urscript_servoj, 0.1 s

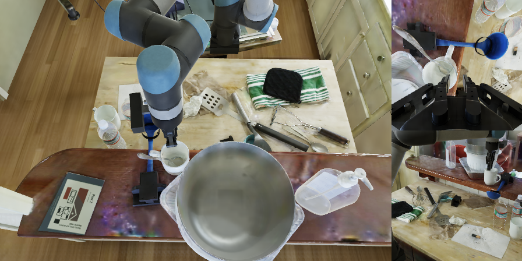R joints -206 -62 63 -92 -90 53, 682 -191 291, 0 0 -100, -98 -17 0, 28. Camera 989 -115 935, -45 -1 -89, -2 100 0
servoj([-3.6036, -1.0740, 1.1076, -1.6057, -1.5736, 0.9334])
rq_move(172)

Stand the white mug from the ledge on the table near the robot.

servoj([-3.6041, -1.0715, 1.1424, -1.6444, -1.5687, 0.9331])
rq_move(175)
